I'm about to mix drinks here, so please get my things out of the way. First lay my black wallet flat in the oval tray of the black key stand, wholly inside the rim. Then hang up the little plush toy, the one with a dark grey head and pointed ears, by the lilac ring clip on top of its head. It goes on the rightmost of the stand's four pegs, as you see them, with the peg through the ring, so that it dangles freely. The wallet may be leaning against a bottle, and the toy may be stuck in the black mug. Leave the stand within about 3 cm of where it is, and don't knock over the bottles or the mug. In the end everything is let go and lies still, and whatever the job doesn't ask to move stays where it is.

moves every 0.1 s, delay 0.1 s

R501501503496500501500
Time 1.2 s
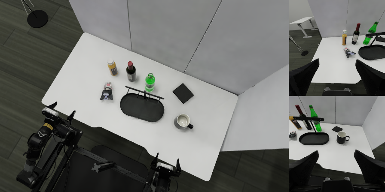C573 R531792255524550583596500473102 L394782318532547582591510459102

R502503506491499502500
R506505515481498505500
R510506522474498507500
R514509533469495509500
R517512539468493510500
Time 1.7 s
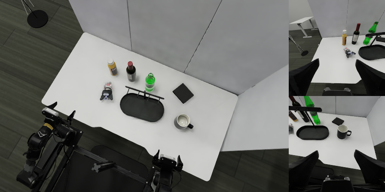C573 R534795261517573566597500475102 L394782318532547582591510459102

R521515548470489510500
R523517554473487511500
R527518560479485510500
R529519563484484509500
R529520565491482508500
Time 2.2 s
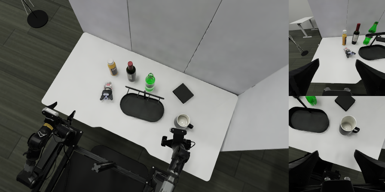C573 R544803284495594534599508491102 L394782318532547582591510459102

R529520565495481507500
R528520566499481505500
R528520566502481504500
R528520566505481502500
R529519565508480501500
